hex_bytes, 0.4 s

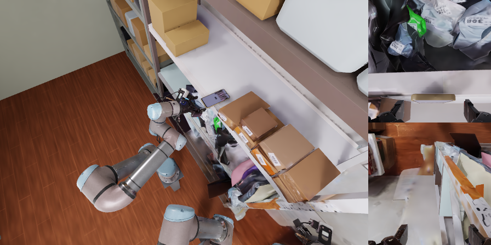R 534 883 -104, 38 88 28, -54 -3 84, 88. L 100 839 532, 82 40 41, -45 0 89, 87. Camera 1403, 0 90 44, 100 0 0

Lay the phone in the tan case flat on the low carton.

8008008008008008000007B58028BB80980D808000
